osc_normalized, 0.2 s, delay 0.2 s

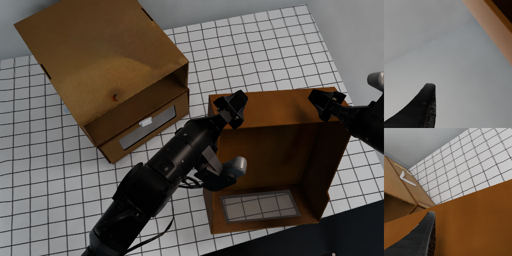R 315 -323 367, 79 17 -59, -23 -80 -55, 100. L 332 -100 399, 61 -70 -38, 5 51 -86, 100. Camera 85 11 968, 37 -8 -92, -22 -98 0

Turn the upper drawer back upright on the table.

[0.026, -0.004, -0.004, 0.008, 0.011, 0.001, -1.00, 0.026, 0.001, -0.007, -0.005, 0.011, 0.009, -1.00]
